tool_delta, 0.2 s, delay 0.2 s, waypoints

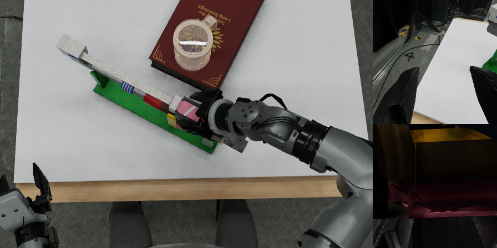R 2 794 175, -63 72 28, -48 -8 -88, 52. L -292 744 47, -36 33 87, 93 1 38, 52. Camera 952, 0 98 18, 100 0 0

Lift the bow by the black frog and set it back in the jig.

R498500500500499500448 L500500500500500500499
